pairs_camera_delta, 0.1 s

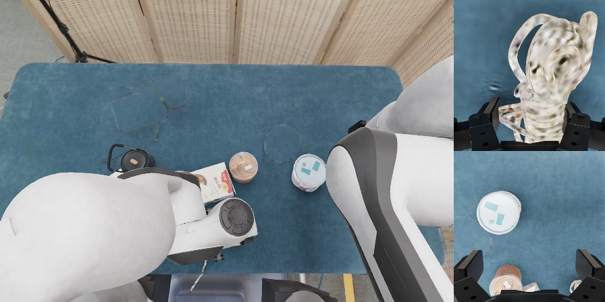R 247 40 566, -1 34 94, -11 93 -34, 85. L -51 249 794, -21 40 89, 22 91 -35, 51. Camera 850, 1 -35 -94

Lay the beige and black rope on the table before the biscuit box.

L: position x=-2 y=-1 z=-2 rotation rx=+0.5 ry=+0.0 rz=+0.2 grip=-34
